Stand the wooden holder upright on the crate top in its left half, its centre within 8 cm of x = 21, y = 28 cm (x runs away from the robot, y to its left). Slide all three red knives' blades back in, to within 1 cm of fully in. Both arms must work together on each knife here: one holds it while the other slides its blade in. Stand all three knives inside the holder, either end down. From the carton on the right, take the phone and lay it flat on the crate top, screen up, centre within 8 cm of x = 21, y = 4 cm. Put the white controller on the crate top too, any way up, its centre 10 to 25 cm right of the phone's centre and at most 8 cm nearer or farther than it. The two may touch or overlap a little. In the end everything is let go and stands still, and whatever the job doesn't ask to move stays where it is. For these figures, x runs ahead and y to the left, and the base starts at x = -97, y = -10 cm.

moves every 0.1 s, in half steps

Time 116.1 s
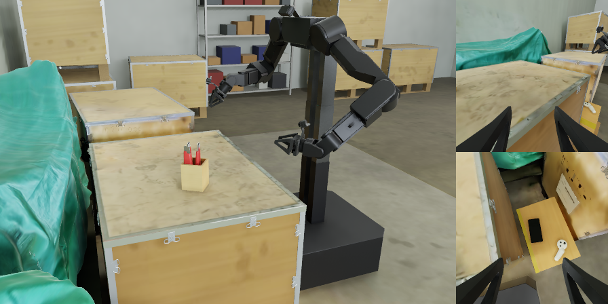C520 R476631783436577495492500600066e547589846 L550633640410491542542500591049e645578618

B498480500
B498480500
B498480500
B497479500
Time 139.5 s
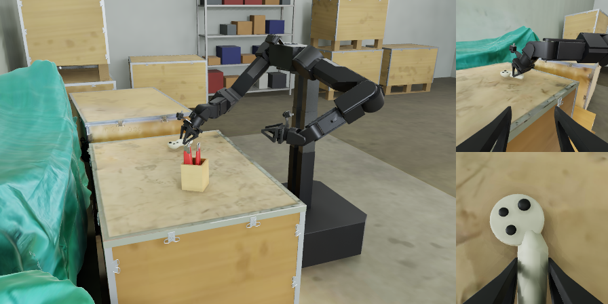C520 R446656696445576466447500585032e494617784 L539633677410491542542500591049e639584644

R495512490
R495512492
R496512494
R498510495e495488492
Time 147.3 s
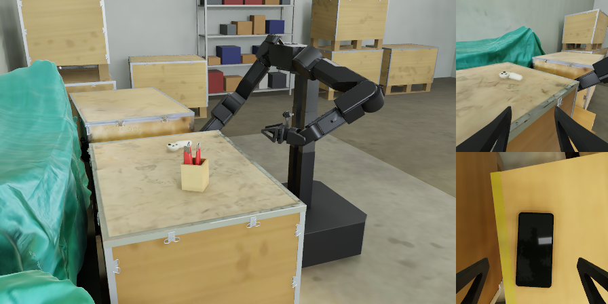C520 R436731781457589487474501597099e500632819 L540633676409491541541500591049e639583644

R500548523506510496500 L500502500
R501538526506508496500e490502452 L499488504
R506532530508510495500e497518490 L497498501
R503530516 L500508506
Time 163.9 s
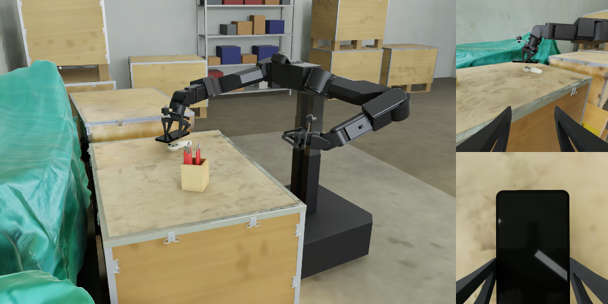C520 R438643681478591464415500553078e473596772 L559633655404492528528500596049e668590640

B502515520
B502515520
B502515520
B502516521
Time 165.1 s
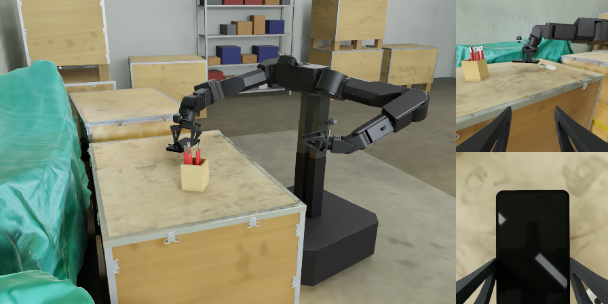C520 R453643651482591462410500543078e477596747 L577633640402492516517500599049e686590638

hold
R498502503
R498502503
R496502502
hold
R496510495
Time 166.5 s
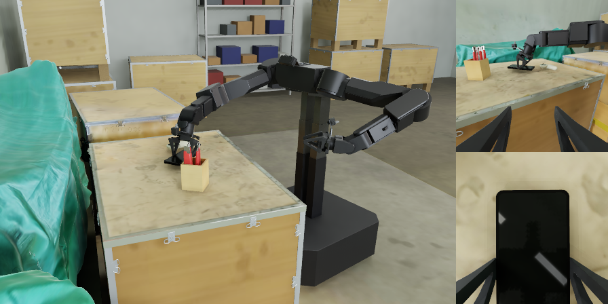C520 R451654642482590460410501543078e483599735 L578633639402492516516500599049e687590638

R504544505
R505534503
R505530503
R503526502
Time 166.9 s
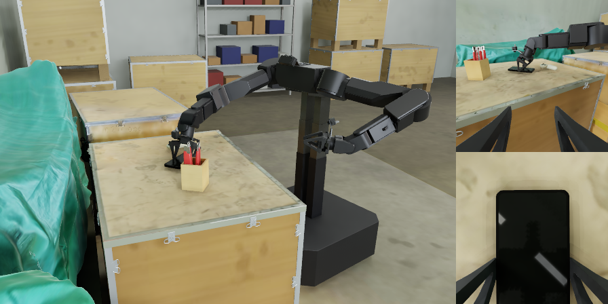C520 R452657642482590461410501543078e483601735 L578633639402492516516500599049e687590638

R503524502
R506520502
R505520503
R505520503503500500524
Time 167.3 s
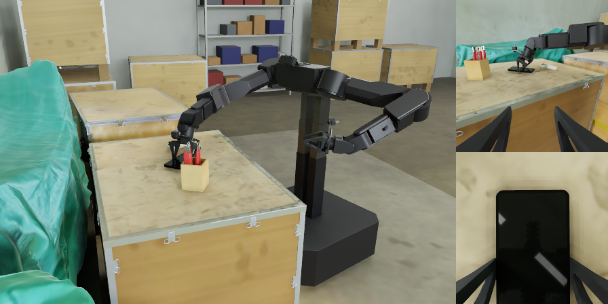C520 R451657642482590461410501543080e484601734 L578633639402492516516500599049e687590638

R504520501503500500524
R504518501503500500518
R504518505
R501510508
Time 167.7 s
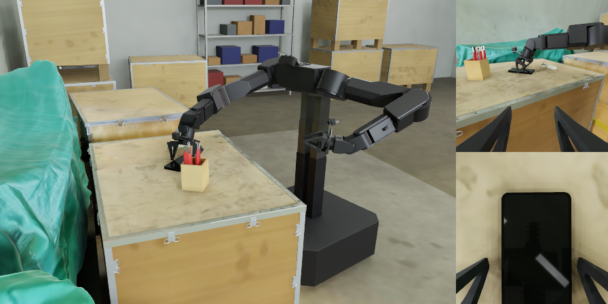C520 R452659642482590461410500543099e484601734 L578633639402492516516500599049e687590638

R501498508
R504478512
R507464515
R509452519
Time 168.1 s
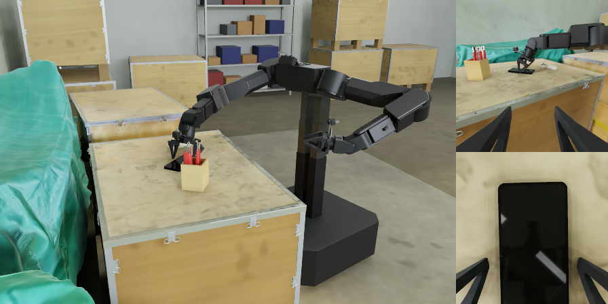C520 R453657645482591464411500545099e482601737 L578633639402492516516500599049e687590638

R512442518
R515434520494494501500
R516438519494496501500
R514450515494496501500
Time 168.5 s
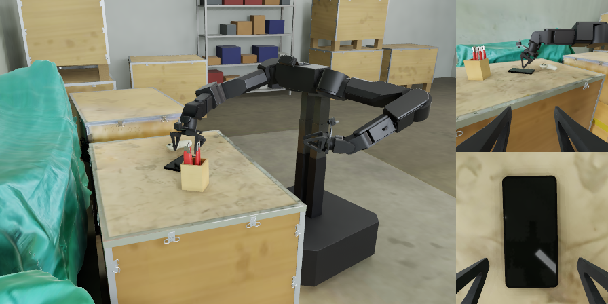C520 R455650650482591464410499544099e479600744 L578633639402492516516500599049e687590638

R515458510494496501500
R512460511
R509462511
R506464509
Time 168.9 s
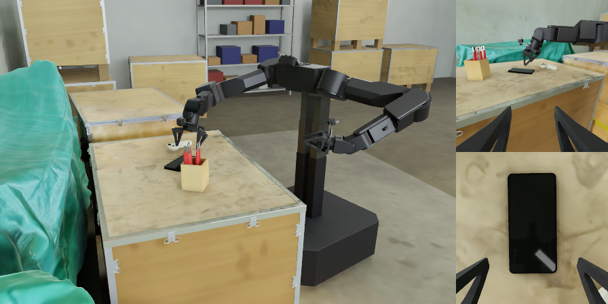C520 R457646653482591463410500544099e477599747 L578633639402492516516500599049e687590638

R507468507
R505472503
R505472503
R504472505
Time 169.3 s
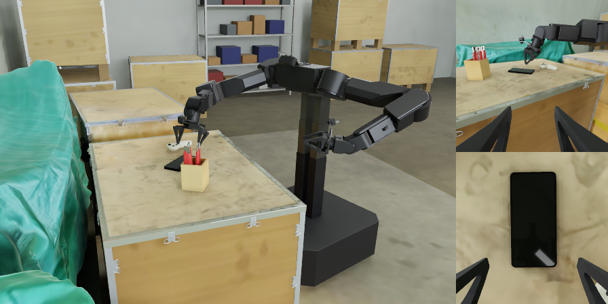C520 R458644654482591463410500544099e476598749 L578633639402492516516500599049e687590638

R504470508e492476514
R502474504e493478510
R495478504
R502490501
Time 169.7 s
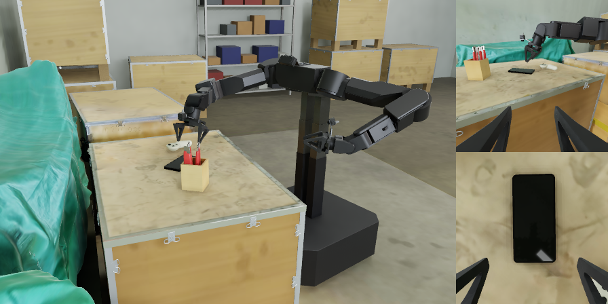C520 R458641655483591462410501544099e476596750 L578633639402492516516500599049e687590638

R502492501
R502492501
R502492501
R499494502
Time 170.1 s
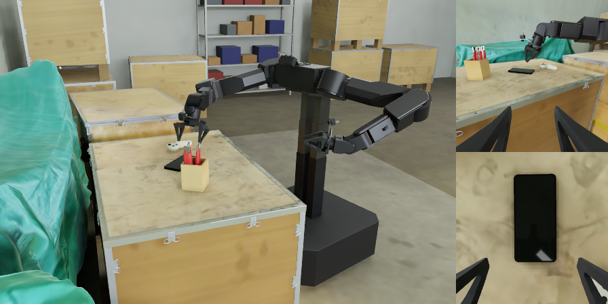C520 R458641655483591462410501543099e475596750 L578633639402492516516500599049e687590638

R499494502
hold
hold
hold
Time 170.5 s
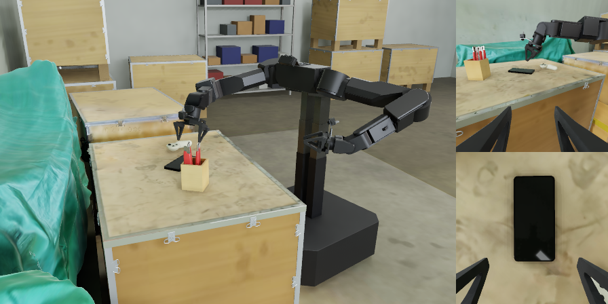C520 R458640655482591462410501543099e475595751 L578633639402492516516500599049e687590638

hold
hold
hold
hold
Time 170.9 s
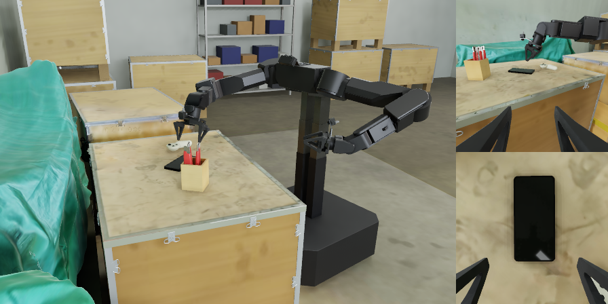C520 R458640655482591462410501543099e475595751 L578633639402492516516500599049e687590638

hold
hold
hold
hold
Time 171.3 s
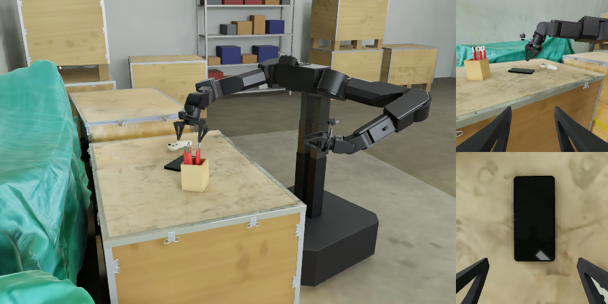C520 R458640655482591462410501543099e475595751 L578633639402492516516500599049e687590638

hold
hold
hold
hold
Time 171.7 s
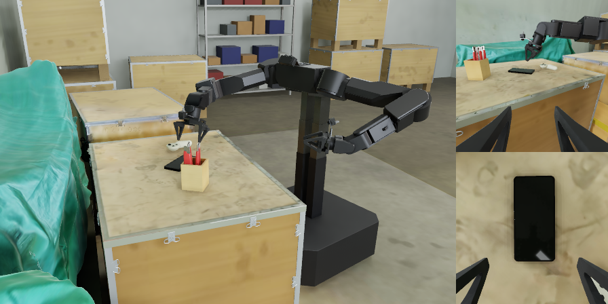C520 R458640655482591462410501543099e475595751 L578633639402492516516500599049e687590638

done
